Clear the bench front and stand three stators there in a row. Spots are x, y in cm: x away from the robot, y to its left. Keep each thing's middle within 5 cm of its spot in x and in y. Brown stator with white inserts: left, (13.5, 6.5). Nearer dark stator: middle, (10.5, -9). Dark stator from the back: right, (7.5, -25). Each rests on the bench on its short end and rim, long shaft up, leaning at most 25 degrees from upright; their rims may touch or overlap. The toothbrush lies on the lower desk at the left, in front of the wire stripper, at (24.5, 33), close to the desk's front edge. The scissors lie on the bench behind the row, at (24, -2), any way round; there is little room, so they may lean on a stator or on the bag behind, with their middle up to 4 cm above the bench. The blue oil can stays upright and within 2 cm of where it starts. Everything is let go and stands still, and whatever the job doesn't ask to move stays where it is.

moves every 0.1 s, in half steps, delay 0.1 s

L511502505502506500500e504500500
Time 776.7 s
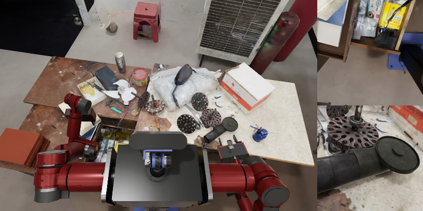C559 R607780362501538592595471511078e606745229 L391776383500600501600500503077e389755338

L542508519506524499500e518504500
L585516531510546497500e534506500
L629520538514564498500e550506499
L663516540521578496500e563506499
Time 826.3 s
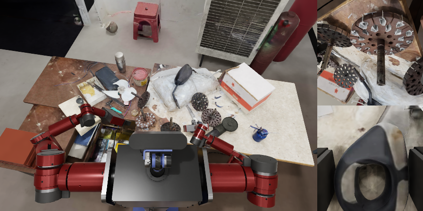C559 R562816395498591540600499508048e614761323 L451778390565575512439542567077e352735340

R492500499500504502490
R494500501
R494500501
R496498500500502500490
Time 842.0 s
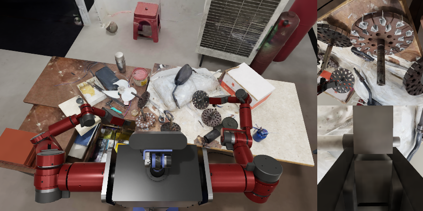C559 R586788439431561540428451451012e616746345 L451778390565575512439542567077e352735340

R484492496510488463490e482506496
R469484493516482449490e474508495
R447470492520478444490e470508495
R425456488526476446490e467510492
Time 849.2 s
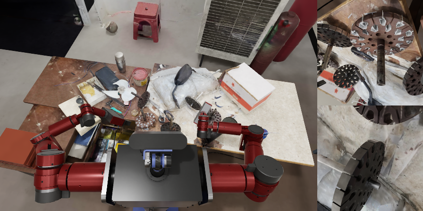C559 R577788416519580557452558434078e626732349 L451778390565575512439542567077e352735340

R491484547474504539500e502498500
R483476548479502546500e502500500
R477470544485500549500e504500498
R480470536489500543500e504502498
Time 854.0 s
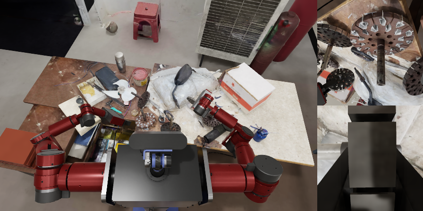C559 R568787429501589546442538428012e614737349 L451778390565575512439542567077e352735340

R466500438530488461490e492510495
R455500429533484469490e493512493
R450500420532482479490e493512493
R451502416527482489490e493512493
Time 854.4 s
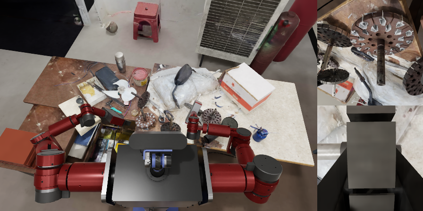C559 R561786415518571567463569437012e612739348 L451778390565575512439542567077e352735340

R456502423523482496490e495512493
R466502438516486500490e497510494
R482502462508492501490e496506498
R493500487e500502500
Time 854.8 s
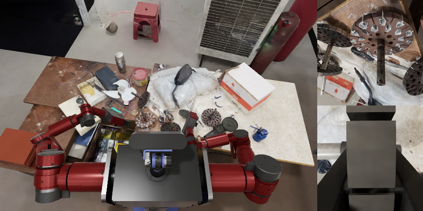C559 R552786400512560579471579445012e611741347 L451778390565575512439542567077e352735340

hold
hold
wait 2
R518526486503504488490e491516489
R550570449514512467490e474552461
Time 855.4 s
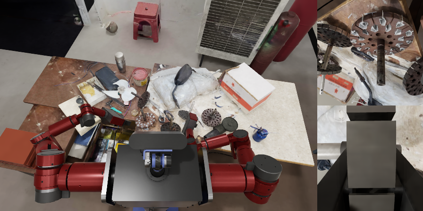C559 R553787399513558580473580446012e610743346 L451778390565575512439542567077e352735340

R558588414523512458490e463574436
R533562419519504470490e470558444
R508526461507500489490e487524474
R499506492
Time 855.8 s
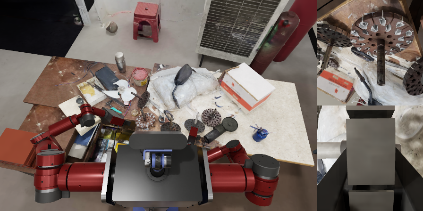C559 R562800386530542586490591459012e605753337 L451778390565575512439542567077e352735340

hold
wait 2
R500510500
R500522500
R500524500
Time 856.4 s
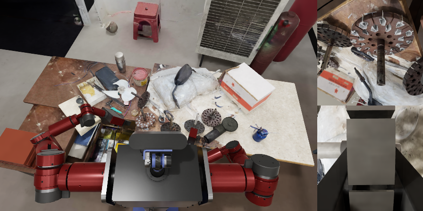C559 R562802385530542586490591460012e604754336 L451778390565575512439542567077e352735340

R500524500
R500518498
R500510498
R500504500500500500540
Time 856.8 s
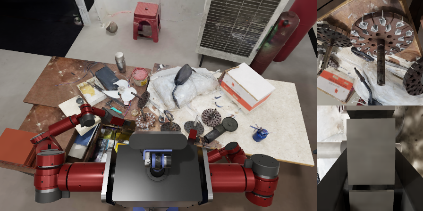C559 R562806385530542586490591460012e604755335 L451778390565575512439542567077e352735340

R500500500500500500540
R500500500498500500531
R500502500498500500510
hold
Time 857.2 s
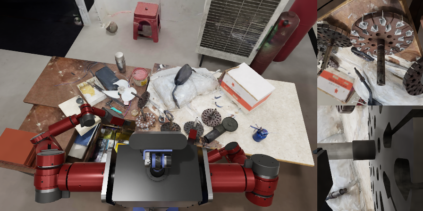C559 R562806385530542586490591459056e604755335 L451778390565575512439542567077e352735340

hold
hold
hold
R495496489500500500516
R494490481500500500516
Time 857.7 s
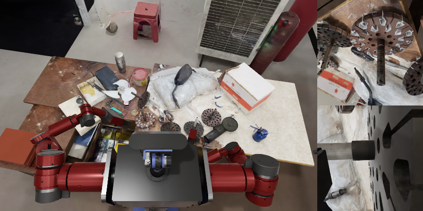C559 R562806385530542586490591459063e604755335 L451778390565575512439542567077e352735340

R495494487
R495496489500498500506
R494494485500500500506
R494496485
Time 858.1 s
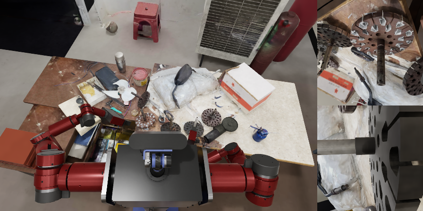C559 R561804382530542586490591460077e603756334 L451778390565575512439542567077e352735340

R493496487
R495494487
R495494489
R495496491
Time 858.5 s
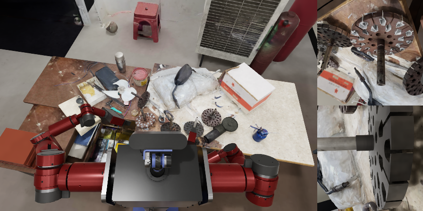C559 R560803379531542586490591459078e602757333 L451778390565575512439542567077e352735340

R495490487
R494484483
R492482483
R492482483
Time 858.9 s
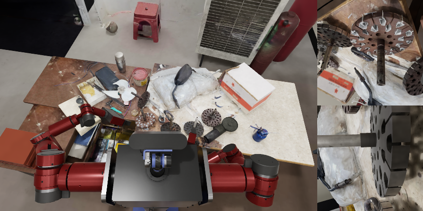C559 R559800376531542586490591459078e601757332 L451778390565575512439542567077e352735340

R495492489
hold
hold
hold
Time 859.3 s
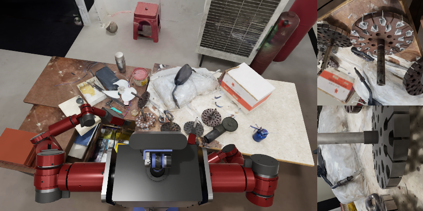C559 R558799375530542586490591459078e601757332 L451778390565575512439542567077e352735340

R498492498504496500500e506500501
R497474488516488504500e516502498
R497460475525480507500e525504497
R498456464525478511500e529504495
R502460460519480512500e529504495
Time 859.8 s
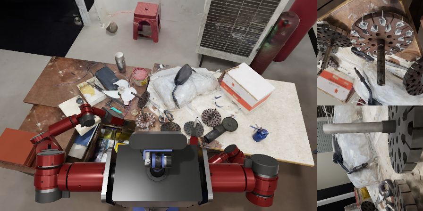C559 R557791371519530594489595472078e603758332 L451778390565575512439542567077e352735340

R503476472511486507500e521502496
R503494490504496502500e508502499
hold
hold
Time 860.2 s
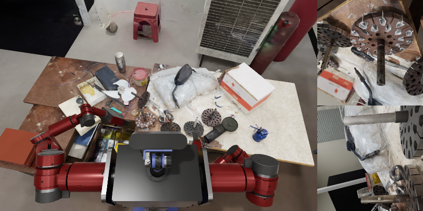C559 R557787366510524597486597478078e607758331 L451778390565575512439542567077e352735340

hold
hold
hold
hold
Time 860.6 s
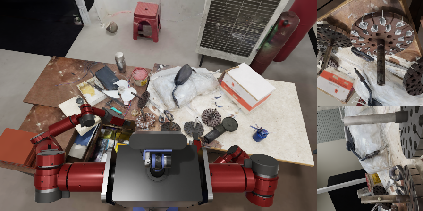C559 R557787366510524597486597478078e607758331 L451778390565575512439542567077e352735340

hold
hold
hold
hold
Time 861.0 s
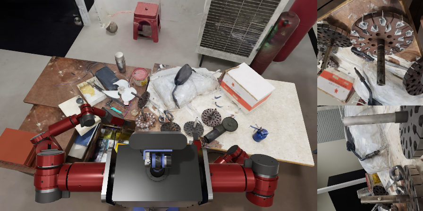C559 R557787366510524597486597478078e607758331 L451778390565575512439542567077e352735340

hold
hold
hold
hold
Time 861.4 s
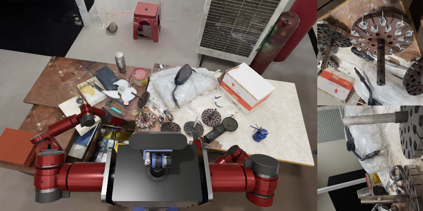C559 R557787366510524597486597478078e607758331 L451778390565575512439542567077e352735340

done
